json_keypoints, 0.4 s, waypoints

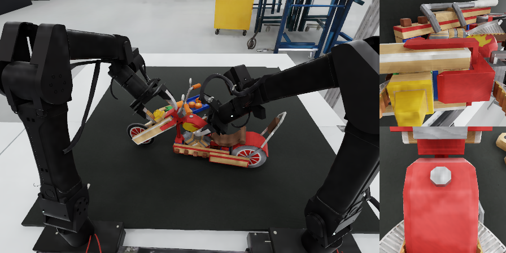R 303 -9 131, 13 74 -66, 98 -17 0, 42. L 321 109 175, -13 -68 -72, -14 -71 69, 90. Camera -195 -3 566, 75 4 -66, 4 -100 -1
{"right": {"points": [287.7, -98.0, 209.5, 272.5, -3.5, 130.7, 333.5, -14.2, 130.4]}, "left": {"points": [337.1, 189.7, 262.2, 313.6, 69.4, 213.2, 329.2, 147.7, 137.3]}}

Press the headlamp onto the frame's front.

{"right": {"points": [288.7, -97.6, 210.5, 293.2, -7.5, 130.8, 313.4, -11.1, 130.5]}, "left": {"points": [337.0, 186.0, 258.9, 314.6, 65.2, 210.5, 329.6, 143.4, 134.1]}}
